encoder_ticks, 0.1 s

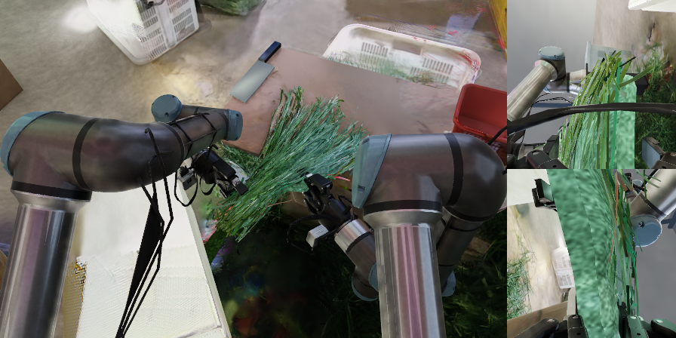R joints 92 -19 114 -275 -56 99, 583 -6 22, 81 58 0, 9 -13 99, 34. L joints 80 -29 69 -46 -146 84, 514 128 17, -69 -72 -7, 4 5 -100, 87. Camera 10 -2 853, 58 12 -81, 7 -99 -9
3090,1830,3343,-1077,1412,3175,34,2961,1714,2829,1523,389,3007,87

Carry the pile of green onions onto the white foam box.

3090,1830,3343,-1077,1412,3175,0,2959,1714,2831,1525,387,3008,88
